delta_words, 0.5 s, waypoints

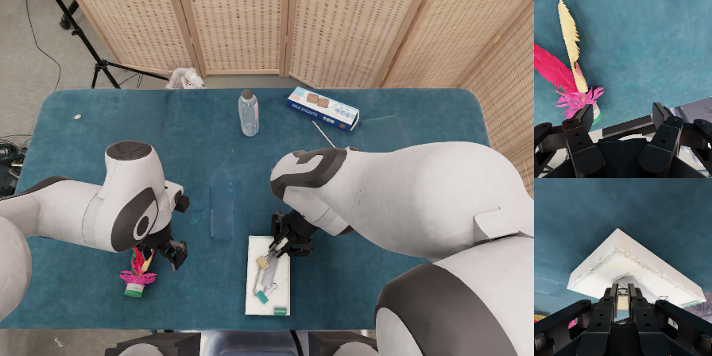R 23 820 133, -50 77 -41, 64 0 -77, 11. L -247 768 100, -7 91 -42, 94 -8 -32, 66. Camera 873, 0 93 37, 100 0 0

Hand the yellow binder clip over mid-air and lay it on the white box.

R right 1 down 5 away 2 ccw 1 close 11 L left 52 down 11 near 6 tipnear 9 ccw 10 tipleft 5 open 1
